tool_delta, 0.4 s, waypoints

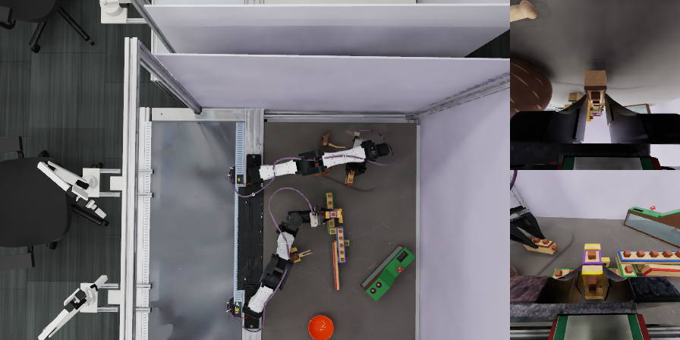R 291 1933 -159, 100 0 7, 7 0 -100, 31. L 391 1960 31, -7 96 -25, 99 3 -17, 31. Camera 2009, -3 100 2, 100 3 0

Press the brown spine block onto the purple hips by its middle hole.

R501500500500499500469 L406493445498489488469
